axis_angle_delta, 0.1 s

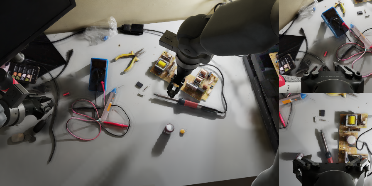R 416 -177 114, -6 3 -100, 77 -64 -6, 101. L 420 262 90, 39 -33 -86, -76 -64 -10, 22. Camera 88 -4 999, 34 -4 -94, -12 -99 0

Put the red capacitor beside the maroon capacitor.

right position: -1.8 -3.0 0.6; rotation: 0.15 0.62 -0.77 0.4; gripper: 10.2
left position: 2.5 -0.8 -2.0; rotation: 0.50 0.46 -0.73 8.0; gripper: 2.2
